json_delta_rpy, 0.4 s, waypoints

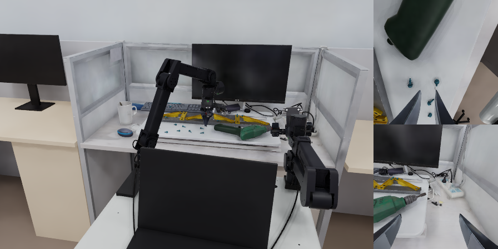R 243 -293 111, 99 2 -11, 3 -99 11, 88. L 325 95 54, 1 4 -100, -97 -23 -2, 21. Camera -964 -97 593, 90 20 -39, 22 -98 1

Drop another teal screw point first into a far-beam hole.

{"right": {"position": {"x": 0.0, "y": 0.0, "z": 0.1}}, "left": {"position": {"x": -14.1, "y": 9.1, "z": -16.5}, "rotation": {"roll": 1.7, "pitch": 1.4, "yaw": -1.5}, "grip": 0.25}}
